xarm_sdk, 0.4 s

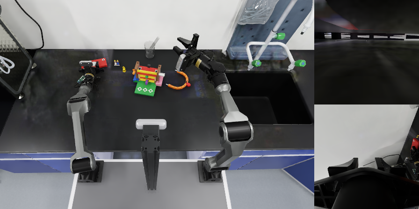R 464 -125 427, 76 64 -3, -22 22 -95, 36. L 701 392 34, 98 2 -20, -2 100 -2, 40. Camera -199 -12 1038, 50 -2 -87, -1 -100 2
right.set_servo_cartesian([464.2, -124.9, 427.2, -91.7, 17.9, -50.4])
right.set_gripper_position(354)
left.set_servo_cartesian([701.1, 392.1, 34.3, -175.1, 78.3, -173.8])
left.set_gripper_position(396)

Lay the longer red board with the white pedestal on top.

right.set_servo_cartesian([464.2, -124.7, 427.2, -91.6, 18.0, -50.4])
right.set_gripper_position(363)
left.set_servo_cartesian([702.2, 391.3, 53.1, -176.4, 79.4, -175.2])
left.set_gripper_position(0)
